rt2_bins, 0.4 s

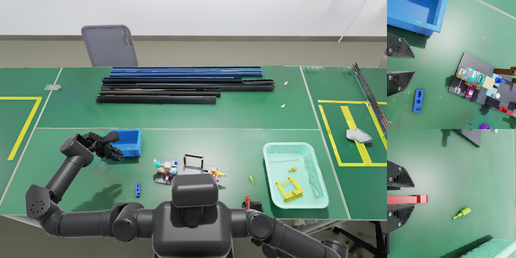R 198 -317 27, 74 0 -67, -1 -100 0, 30. L 390 400 233, 10 -41 -91, -97 -26 1, 22. Camera -161 -12 1384, 54 1 -84, 1 -100 -1

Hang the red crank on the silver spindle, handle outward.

0 128 128 125 128 128 129 255 128 128 128 128 128 128 201
